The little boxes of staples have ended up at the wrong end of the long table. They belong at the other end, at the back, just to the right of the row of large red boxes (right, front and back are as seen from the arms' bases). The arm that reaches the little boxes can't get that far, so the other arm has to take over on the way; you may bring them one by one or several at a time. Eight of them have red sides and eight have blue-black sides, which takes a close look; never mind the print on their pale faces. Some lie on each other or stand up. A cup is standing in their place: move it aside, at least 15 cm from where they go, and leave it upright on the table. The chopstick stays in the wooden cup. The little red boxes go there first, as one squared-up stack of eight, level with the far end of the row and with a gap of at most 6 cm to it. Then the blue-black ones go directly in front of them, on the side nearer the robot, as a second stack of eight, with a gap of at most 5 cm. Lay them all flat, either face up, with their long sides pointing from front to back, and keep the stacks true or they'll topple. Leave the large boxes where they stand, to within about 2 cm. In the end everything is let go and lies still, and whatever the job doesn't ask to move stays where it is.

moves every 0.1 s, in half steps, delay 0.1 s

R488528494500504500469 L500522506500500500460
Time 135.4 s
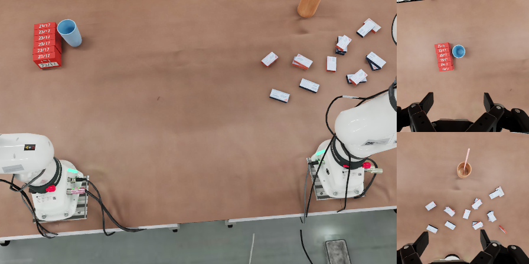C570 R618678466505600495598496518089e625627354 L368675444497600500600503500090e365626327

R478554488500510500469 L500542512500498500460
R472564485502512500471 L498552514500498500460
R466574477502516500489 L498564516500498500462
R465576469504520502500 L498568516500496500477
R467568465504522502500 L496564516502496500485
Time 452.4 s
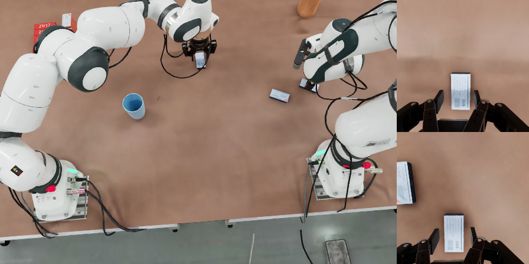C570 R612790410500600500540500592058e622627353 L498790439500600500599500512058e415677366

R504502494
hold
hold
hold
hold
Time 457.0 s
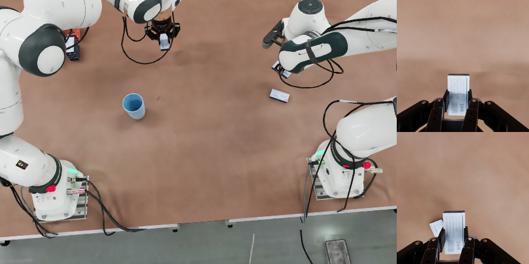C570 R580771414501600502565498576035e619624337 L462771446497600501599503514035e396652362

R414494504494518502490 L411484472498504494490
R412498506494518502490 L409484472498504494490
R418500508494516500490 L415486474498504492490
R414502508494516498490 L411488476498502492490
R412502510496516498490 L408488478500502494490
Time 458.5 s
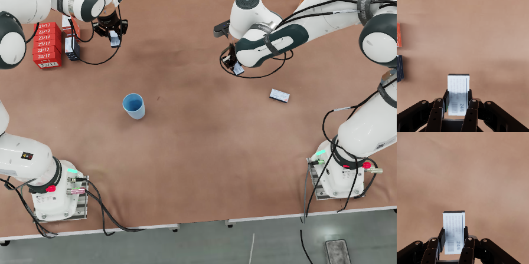C570 R532773419499600501588500548035e605633360 L410770449497600499599503514035e376640355

R418518512498516498490 L418488478502502492490
R416520514498516498490 L416488480502502492490
R422518514498516498490 L422488480502502494490
R418520514498516498490 L420488480502502494490
R414522516498516498490 L420488480502502494490
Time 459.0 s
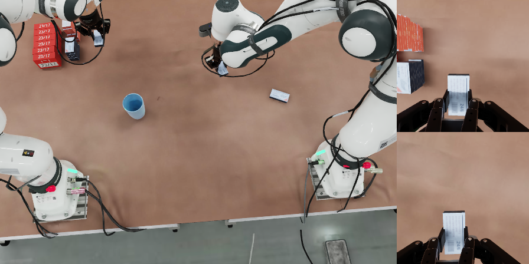C570 R518778420499600501593501538035e597640368 L392770450497600499599503514035e371638354

R420520516498514498490 L426488480502502494490
R416520516498516498490 L422488482502502492490
R414522516498516498490 L420488482502502492490
R418518514498516498490 L426488482502502494490
R412520514498516498490 L424490482502502494490
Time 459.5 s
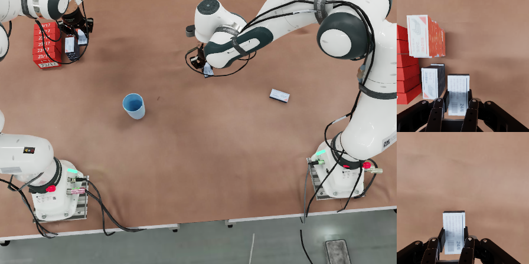C570 R504783422499600500596501527035e588649373 L376770451497600498599503514035e367638354

R410520516500516498490 L422492482504502494490
R416516516500514498490 L432492483504502494490
R420518514500514498490 L454494481504502494490
R428516511498512498490 L478496480504502492490
R436512511498510500490 L496498480502502492490
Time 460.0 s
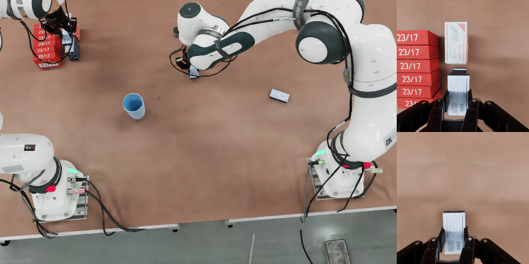C570 R490789424500600500599500517035e579659376 L360770452497600499599503514035e363638354

R448506511498508500490 L504500482502504494490
R464502509 L506508482502502494490
R476496506 L506516482504502494490
R484494502 L506520484504502494490
R488490500 L504524486504502494490
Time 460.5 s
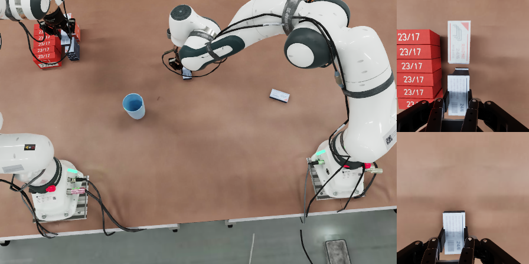C570 R483793426500600500599500512035e574666378 L360771451497600499599503514035e362638354

R488490498 L504524486502502494490
R488490498 L502522488502502494490
R488490498 L502522488502502494490
R490490498 L502516490502502494490
R490488498 L504510490504502494490
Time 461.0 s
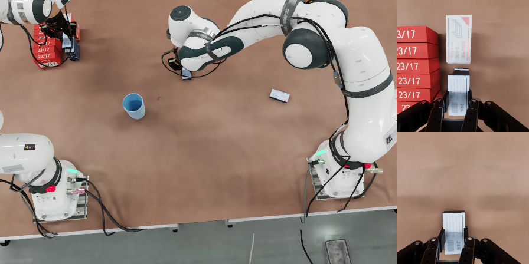C570 R483794426500600500599500512035e574667378 L359775451498600498599503514035e362639356

R490486498 L504504490504502494490
R490486498 L506500490504502494490
R490486498 L506500488502502494490
R492488498 L506500488502502494490
R494492498 L504498488
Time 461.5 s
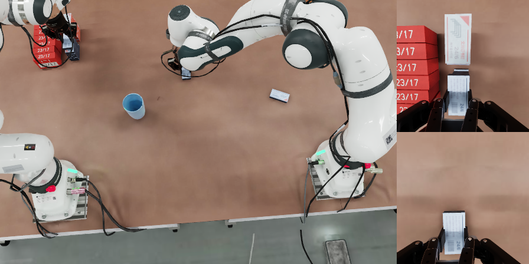C570 R482794426500600500599500512035e574667378 L359776451499600499599501513035e362639356

R496496498 L502498490
R498498496 L502494490
L502492492
R498500496 L502490496
L502492498
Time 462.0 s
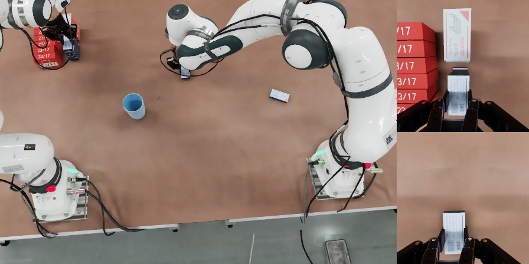C570 R482793426500600500599500513035e573667378 L360777450500600499599500513035e362639356

L500496498
hold
hold
hold
hold
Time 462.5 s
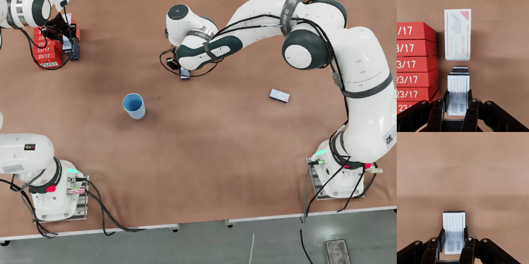C570 R481793425500600500599500513035e573667378 L360776449500600500599500513035e362638355

hold
R502504500 L502508500
R502508500 L502514498
R502508500 L502514498
R500506500 L502512502
R498502500500500500524 L502510504502500500524
R498500500500500502524 L502508506502500500524
R498500500500500502524 L502508506502500500524
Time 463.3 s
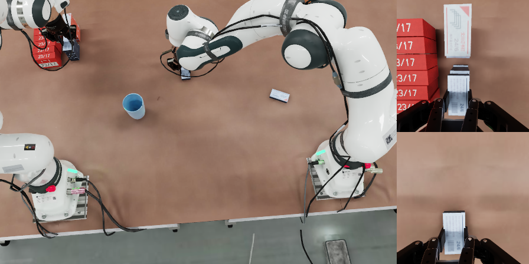C570 R482794425501600500599499512039e573667378 L360777448500600499599500513038e362638355

R498500500500500500515 L502508506502500500518
L502508506500500500505
L502508504
L502506504
L502504506
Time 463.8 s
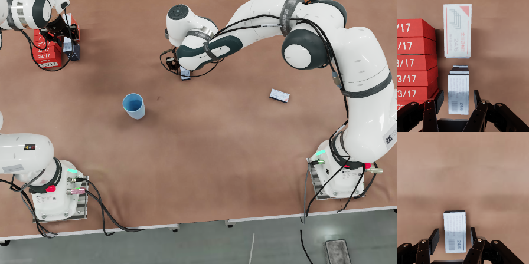C570 R482794426500600500599500512058e573667378 L360777448500600500599500513058e362638355

L502502506
L502500506
L500498506
L500498506
R502478500 L502468506
R502456500 L504438502
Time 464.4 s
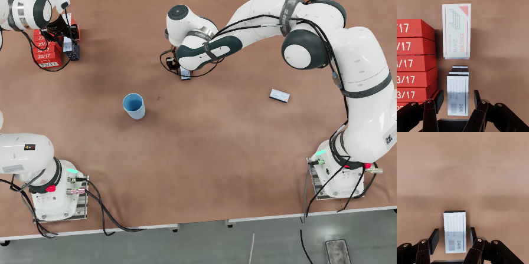C570 R482794426500600500599500512058e573667378 L360777449500600500599500513058e362638355

R522434494500494500500 L506440498
R542418487500488500500 L506446490
R568412479500480500500 L528462479
R591414470500472498500 L547476473
R597428466500472498500 L555484471
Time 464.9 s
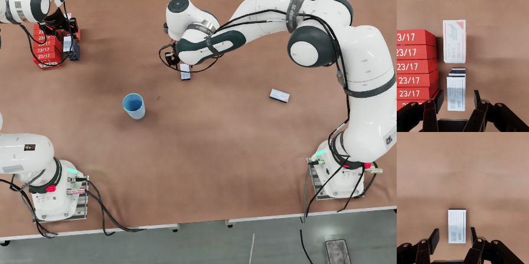C570 R482784426499600500599501517058e577662377 L362771451501600501599499512058e363637353

R603438462500472498500 L573488464
R603446462500472498500 L581488458
R595456462500474500500 L577486456498494502500
R595462464500476502500 L579486454498494502500
R597466462498476502500 L579484454
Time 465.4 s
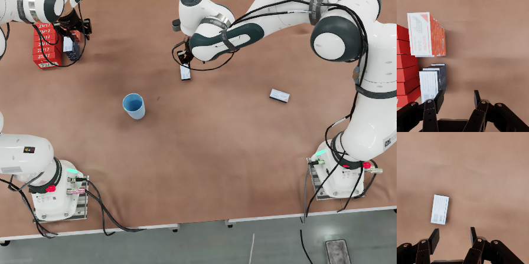C570 R494775423501600500595499531058e585650373 L375771450501600500599499511058e366637352

R593472464500476502500 L571486457
R597476464500476502500 L573486456
R599480464500476502500 L575486456500496504500
R595484464500478502500 L567486459500496504500
R597488466502476504500 L569486459500496506500
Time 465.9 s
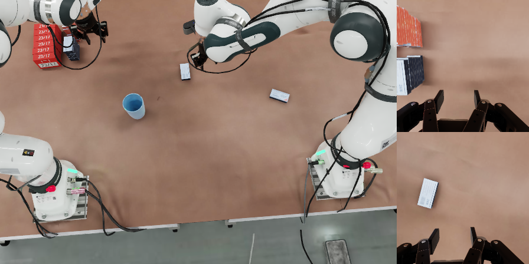C570 R508771419501600499590499545058e594641368 L394770446502600499599498511058e371636351

R599490466502476504500 L571488461500496506500
R595492466502478504500 L563488463500496506500
R599496466502478502500 L565490465500496506500
R601498466502476502500 L567492467502496508500
R595500466502478502500 L561492471502498508500
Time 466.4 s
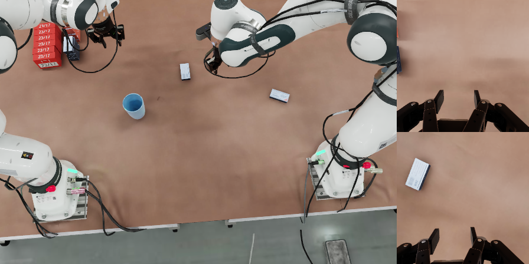C570 R521771415501600499583500556058e600636363 L411770441503600499599497512058e375636350

R597504468502478502500 L565496473502498508500
R599506468502476502500 L568500479502498508500
R593506470504478502500 L562504485502498508500
R595508470504478504500 L566510489502498508500
R597508468504478504500 L570516491502498508500
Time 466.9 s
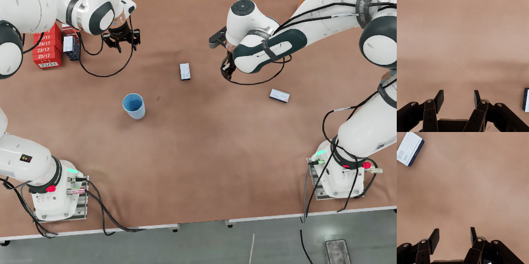C570 R532774412501600498575500566058e605632359 L425770436504600499599497512058e379636349

R595508470504478502500 L564518493502498508500
R597508472504478502500 L568522493502498508500
R597510472504478502500 L572524495502498508500
R593510474504478502500 L566524497502498508500
R595512472506478502500 L570526497504498508500
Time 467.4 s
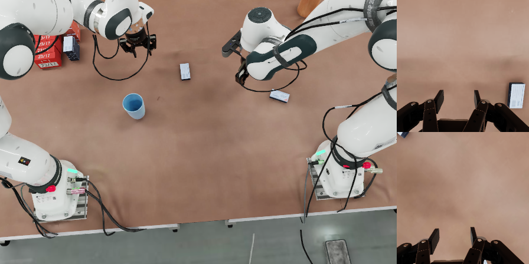C570 R545778408501600497565501576058e608630355 L440773432503600498599497512058e384639352

R597512472506478502500 L572528497504496508500
R593510474506480502500 L566528497504496508500
R597510474506480502500 L570530497504498506500
R602512476506478502500 L572530497504498506500
R598510478506480502500 L568528501504498506500
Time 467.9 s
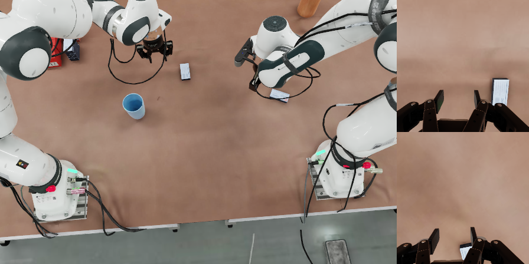C570 R558783403500600497553502585058e611628352 L457779429503600498599498512058e392645356

R602510478506478500500 L572530501504498506500
R600510478506478500500 L572530501504498506500
R596508480506480500500 L568528501504498508500
R576502484506486502500 L544520503504496508500
R566500487508490502500 L534516505504496508500
